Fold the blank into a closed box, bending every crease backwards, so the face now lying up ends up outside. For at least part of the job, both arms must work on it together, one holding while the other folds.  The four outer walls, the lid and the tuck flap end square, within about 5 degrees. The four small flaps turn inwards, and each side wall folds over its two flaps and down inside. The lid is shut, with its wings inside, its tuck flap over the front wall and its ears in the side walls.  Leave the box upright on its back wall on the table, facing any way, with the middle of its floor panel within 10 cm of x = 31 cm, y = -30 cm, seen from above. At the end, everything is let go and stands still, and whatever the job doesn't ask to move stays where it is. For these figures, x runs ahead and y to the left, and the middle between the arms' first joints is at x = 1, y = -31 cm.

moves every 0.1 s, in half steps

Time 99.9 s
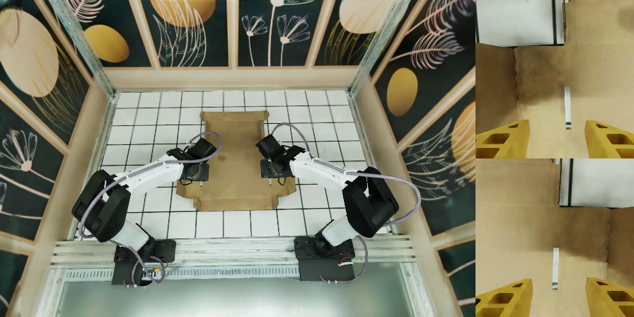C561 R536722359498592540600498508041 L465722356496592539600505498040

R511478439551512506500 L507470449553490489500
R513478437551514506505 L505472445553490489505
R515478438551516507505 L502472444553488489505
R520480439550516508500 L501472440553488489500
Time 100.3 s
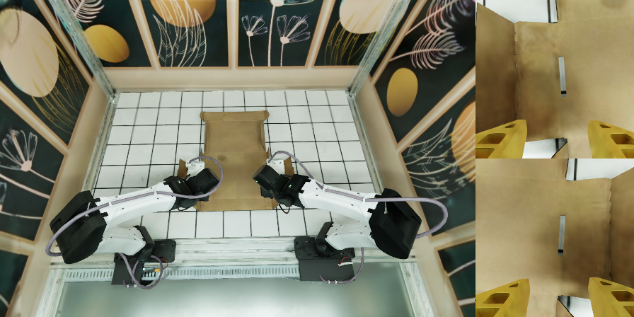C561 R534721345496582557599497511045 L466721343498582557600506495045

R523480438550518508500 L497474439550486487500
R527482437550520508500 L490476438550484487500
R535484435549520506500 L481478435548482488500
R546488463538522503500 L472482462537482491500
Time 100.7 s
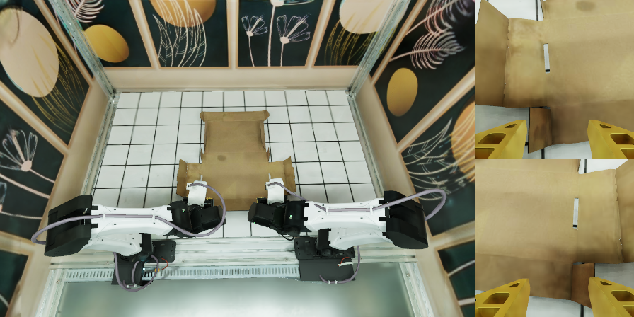C561 R531720331490570571599500513045 L471719330503569572600502493045

R551500497533524502500 L465500492530480494500
R551516520531524498500 L460516514526480497500
R544530520530516496500 L469530514525488500500
R529530517529510501500 L483530513526494495500
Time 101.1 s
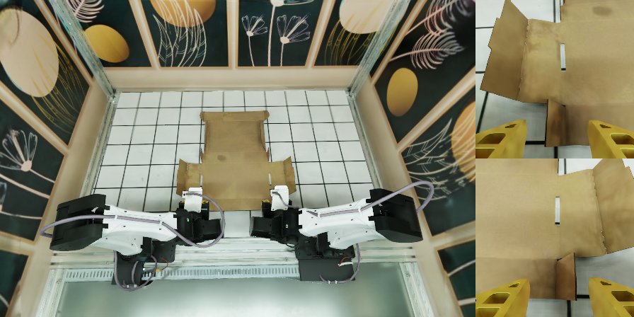C561 R536724331499563577600496505045 L465723330496562578600506501045

R515526517524506506500 L497526513522496490500
R508520516520504507500 L503522514518498489500
R506512515517504508500 L505514511514498488500
R508510515516502506500 L504510509512498489500
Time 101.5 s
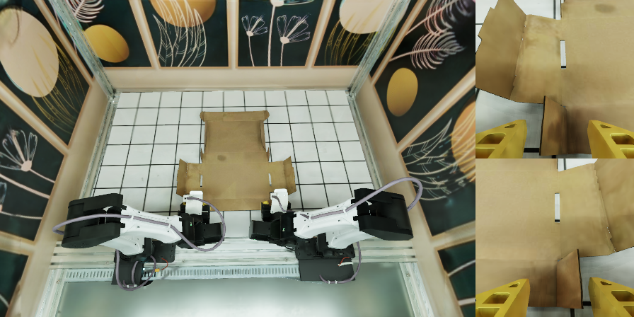C561 R536729332498560580600499504045 L466728331496558581600504502045

R510510514513502503500 L501510510510498491500
R516510513513502501500 L496512509509498494500
R516510513512502499500 L494512510509498494500
R518506512512502497500 L494508508509500496500
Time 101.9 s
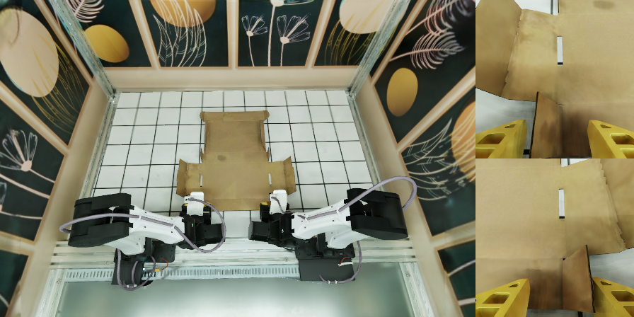C561 R535731332496560580600501504045 L467731331497558581600503502045

R518502512512502497495 L496502507509500496495
R518498512511502495495 L496498507508500498495
R519496512511502495492 L498494507508500498492
R519496512513502493492 L498494507508500500492
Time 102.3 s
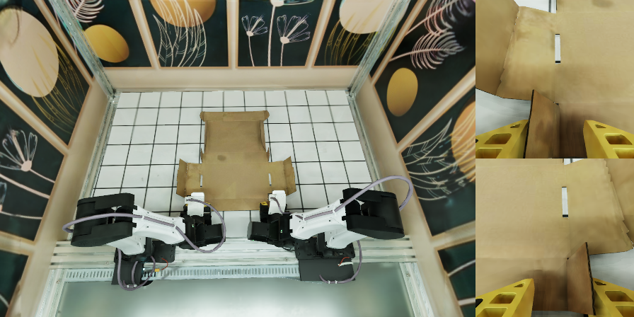C561 R534732332496560580600502504037 L467732331498558582600502502036

R519494512513502493492 L498494507508498500492
R519494512511502493492 L498492507508498498492
R519490512511502495492 L500490506507498496492
R519490510511502495492 L502486508509500494492
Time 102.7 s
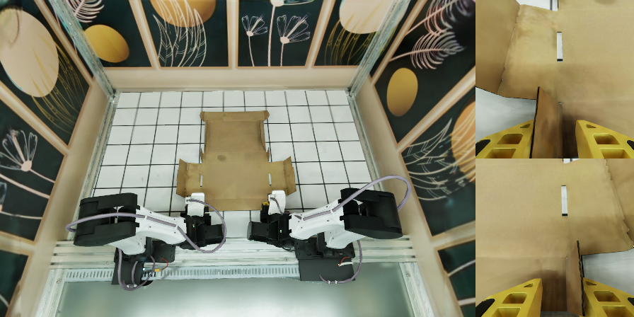C561 R534732332496560580600501504024 L467732331497558582600504502024

R519490510511502495492 L502486508509500494492
R517490510511502495492 L500488506507500494492
R517492510510502498492 L499490504505500497492
R514494507508502498493 L497494503502500500492
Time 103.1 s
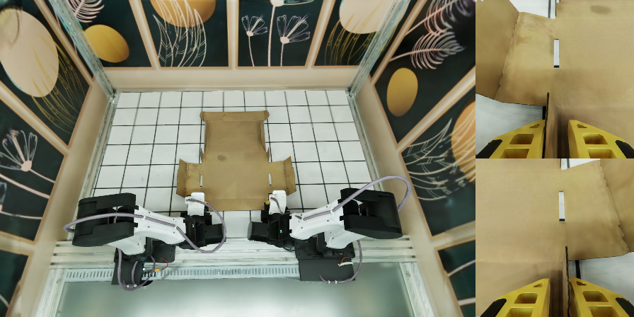C561 R535732333497557582600500503013 L468731332498555583600501502013

R511496503506502499494 L494500501500500502494
R502494501502500501495 L494502500500500502495
R500496500500500502495 L494502500500500502495
R500498500500500500495 L496500501500500500495
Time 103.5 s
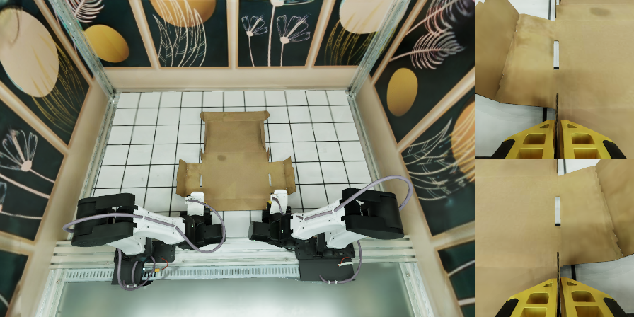C561 R536731334497555583600500503001 L468730332498555584600500502001

L498500499
L498502499
L498502499
R502502500
R502502500500500498506 L498502499499500502506
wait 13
R502500500494500500500 L498502500494500501500
R502498501489500499500 L499500502488500501500
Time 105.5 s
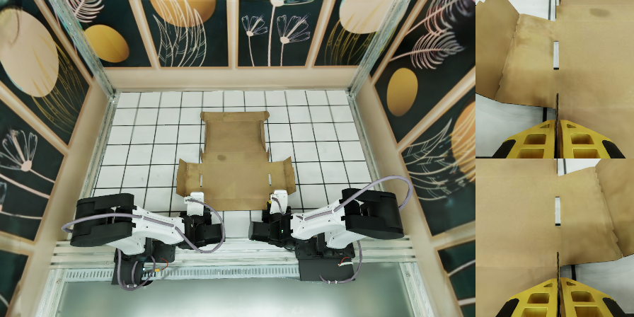C561 R536731334498555583600500503001 L468730332499555583600500502001

R501496504477500498500 L497498505476500502500
R501492506467500498500 L498494507467500500500
R502490508456498497500 L498494507457502501500
R501494506448496497500 L500498506451504500500
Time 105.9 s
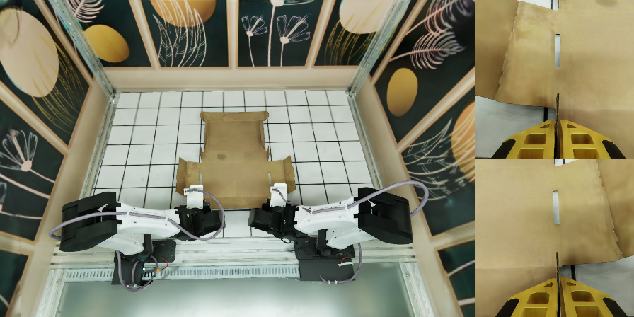C561 R536729336499567574600501501001 L467729334498567574600499505001

R501498504443494496500 L500500506445506502500
R500500500441494496500 L500502502443508502500
R501500498439492497500 L502502500443508502500
R501500496440492499500 L501502498442510500500
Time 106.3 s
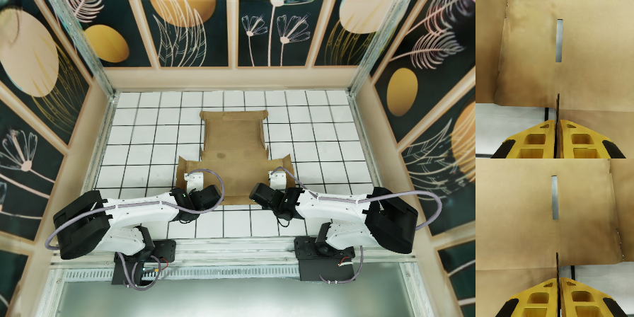C561 R535728339499584554600501500001 L467727337497584553600499506001

R501504496439492497500 L501506498442510500500
R500508494437492497500 L503510497440510501500
R502508491437494497500 L505512495440512499500
R504506491438494499500 L505508497441510496500
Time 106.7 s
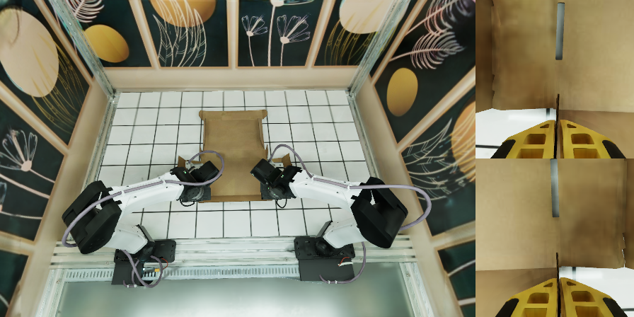C561 R535729342500596529600500501001 L467728340498596528600500507001

R504504491438496501500 L505506497441510496500
R504502491438496501500 L507506494441510496500
R503504489438496501500 L507508494441510495500
R503502489438496501500 L506506492441510495500
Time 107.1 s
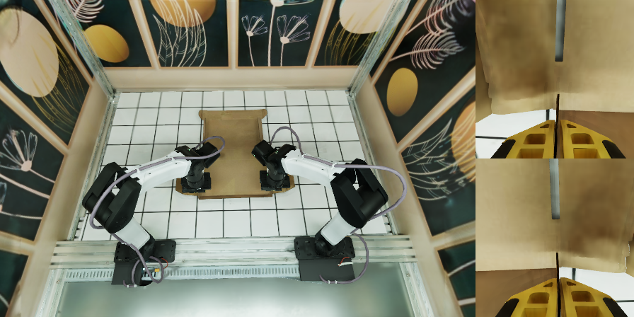C561 R535730345501600501600499502001 L467729343498600500600502507001

R503502487438498501500 L506506492440510493500
R503500487438498501500 L506504492440508493500
R503500487438498501500 L506504490442508492500
R502500485440498501500 L506504490442506492500
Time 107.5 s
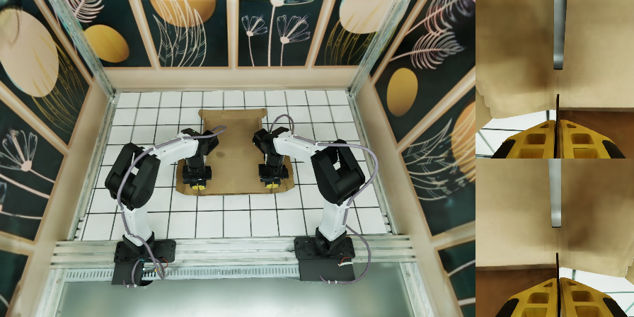C561 R535732347502596474600499502001 L467730345499596473600503505001

R503496481455500501500 L507500486457506493500
R503496481457500503500 L505500486459504492500
R503498481455500503500 L505500486459502492500
R502498483457502501500 L503502489459502494500
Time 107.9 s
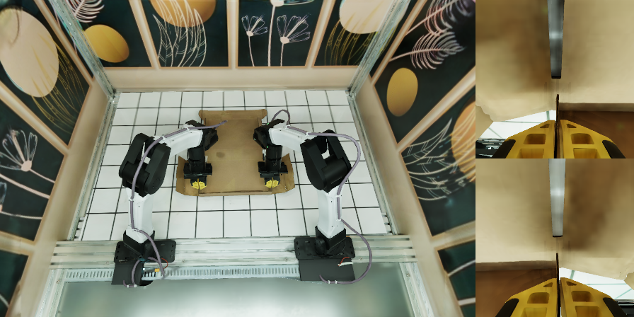C561 R535733348502590457600499503001 L467731346499590456600502503001

R504496483463502501500 L503502489466502494500
R503494481476502502500 L503498487478502495500
R503494481482500503500 L502496485484500496500
R501494481486502502500 L500496485486500495500
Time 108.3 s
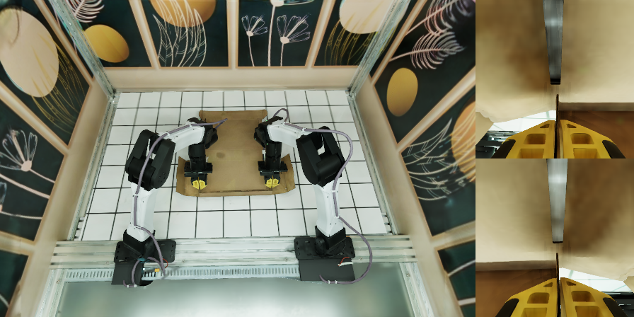C561 R535733348502587450600500503001 L467731346500586450600502502001

R502494483486502502500 L501498487489500497500
R500494484488502501500 L501498489489500497500
R500494485488502501500 L500500492491500496500
R501494489490502501500 L500500494493500498500
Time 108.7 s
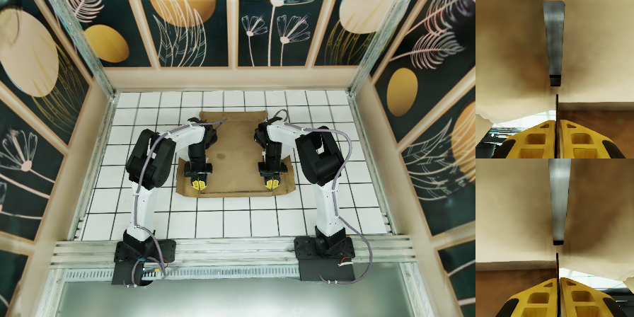C561 R535733346502585447600500503001 L467731345501584446600501502001

R500494494494502501500
R500494498
hold
hold
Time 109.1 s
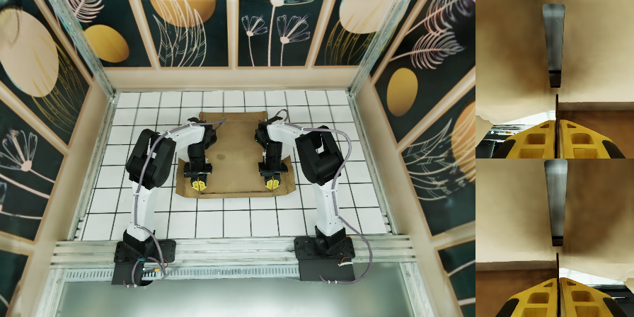C561 R535732345501584445600500502001 L467731344501583445600500502001

L499502504
L499502504
L499502504
L499502502
hold
R500500500500500500523 L500502502502498500523
R500500500500500500523 L500502502502498500523
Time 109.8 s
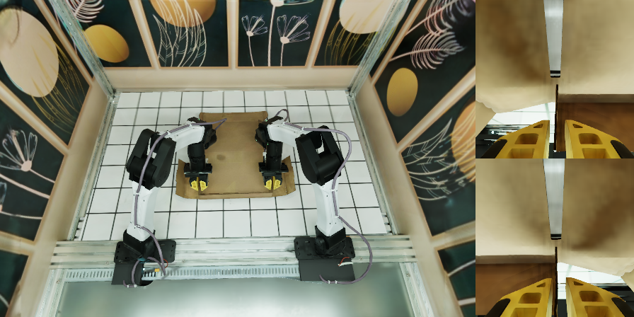C561 R536732345501583444600500503016 L467731344501583445600500502016

R498502500502502500513 L502502501502498500514
R495504503 L504502501
R495504503 L504502501
R495504503 L504502501
R493488506506500500500 L504486501504500501500
R493472506509500502500 L505472503508500500500
R494456508513500501500 L503456505512500499500
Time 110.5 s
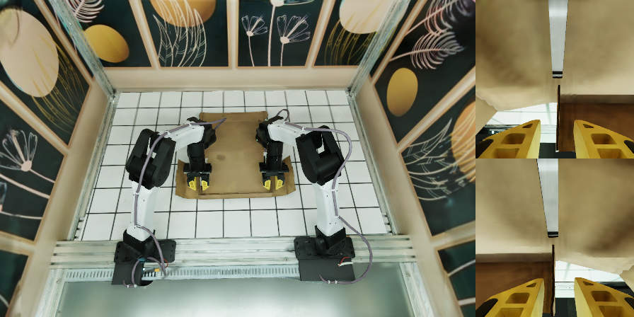C561 R536732345501583444600500502023 L467731344501583445600500503023

R492442508515502502500 L505440505515498500500
R492428508519502501500 L508426506516498500500
R493422506519502501500 L510422508518500499500
R494436510529500501500 L507436513529500499500
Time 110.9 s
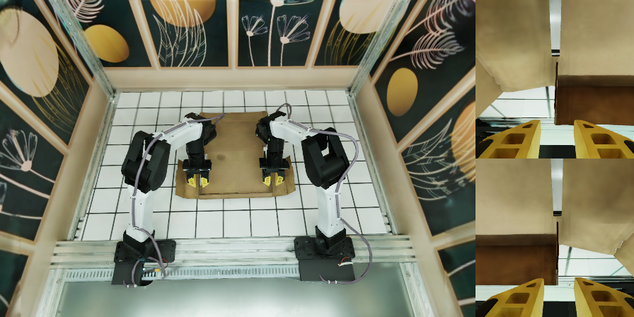C561 R535725347500586450600501502023 L468724345501586450600500503023

R497450513537500499500 L504450515539500500500
R499462519545502499500 L501460520548498500500
R498474523551502499500 L503472526553498499500
R497482530556502502500 L508480537557498498500
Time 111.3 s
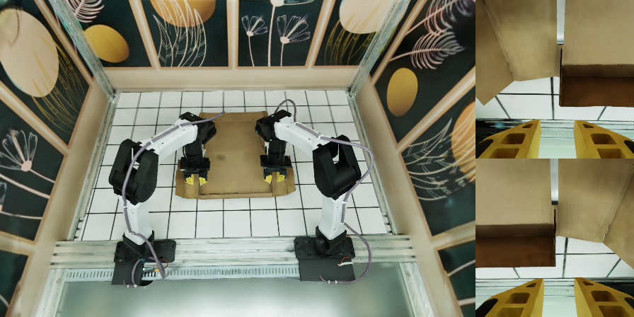C561 R536719347502594465600499503023 L466718345499594465600502502023

R493484539559502504500 L510484547559498497500
R491484546561504505500 L513484552563498496500
R488482551564504506500 L514482554565498496500
R488482551564504506505 L514478556566496493505
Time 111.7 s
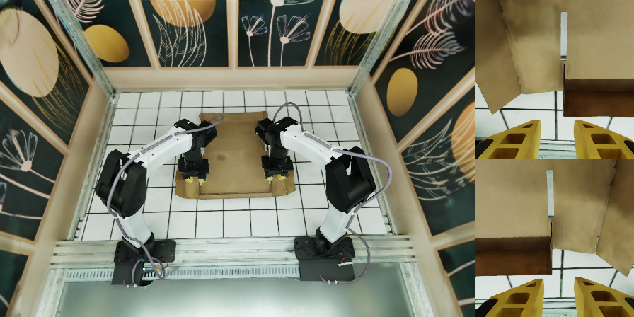C561 R537717349503599487600498504024 L465717347497599486600503501024

R487478553566504506505 L515474558566496493505
R486476557566504508500 L516472562568496493500
R484474558566504508500 L518470563568496493500
R484470560567504510500 L518470563570496490500
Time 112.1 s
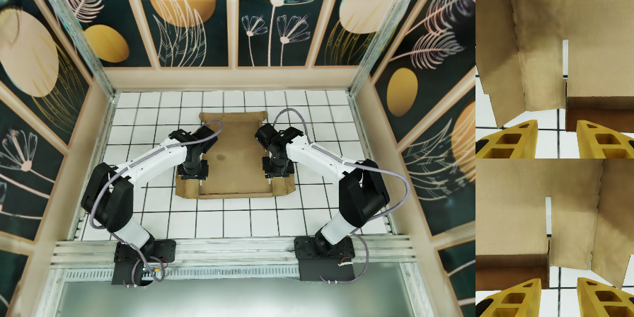C561 R537716352503599510600496505027 L465716350495599510600505500028

R482468560569504511500 L519466565570496490500
R483470554556504510500 L519466559557496489500
R481470548542504512500 L525466556544496487500
R478472545532506512500 L525470547532496488500
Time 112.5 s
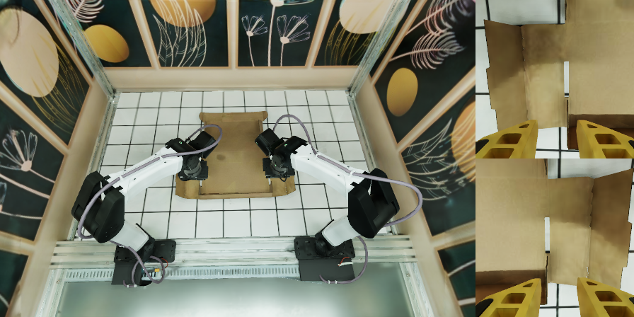C561 R537715355504597526600495505027 L464714353494596526600506501028

R482476536526504512500 L522474538526496487500
R483478531521504511500 L521476532524496488500
R484480527521504511500 L521476532524496488500
R484480525519504510500 L520478528520498489500
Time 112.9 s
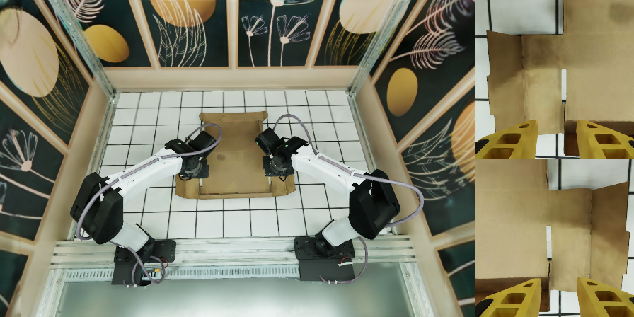C561 R537714357503595531600496503027 L465713355495595531600504502028

R487484520515502509500 L516482523516498490500
R489490515510500506500 L513490517511500493500
R492496510505500503500 L508496508505500497500
R497500503 L503500503
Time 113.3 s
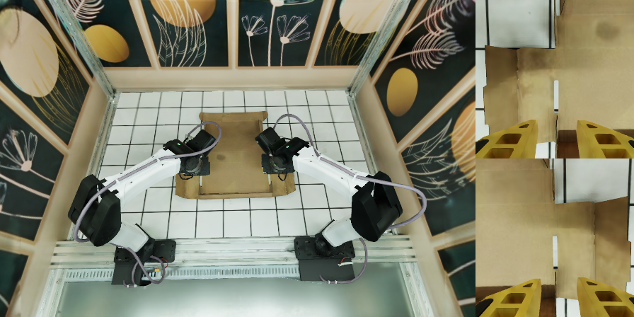C561 R535712359500593536600499502027 L467711357498593536600501503028

L500500500
L500502500
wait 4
R494506526495500495508 L507510504500500500495
R490512556490500492508 L517520510502500500495
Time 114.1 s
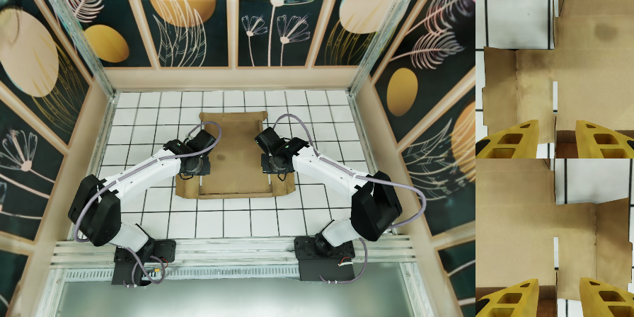C561 R534712360500593536600499502033 L467711358499593537600500503025

R484514583487500489500 L525528516504500501500
R485514593484498487506 L530538519504498501491
R487514588482496486506 L530544519505498503495
R488514582480494485500 L528544520505498503495
